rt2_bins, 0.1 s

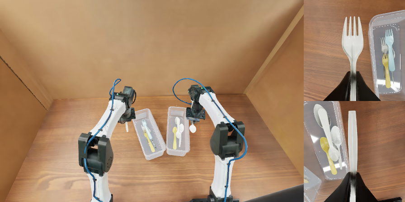R 403 -222 156, -1 -4 -100, -25 -97 4, 7. L 417 170 180, 24 9 -97, 16 -99 -6, 8. Camera -66 52 891, 66 -4 -75, -5 -100 1

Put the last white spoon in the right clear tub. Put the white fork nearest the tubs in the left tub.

0 127 143 120 128 130 128 255 128 108 124 129 132 130 255
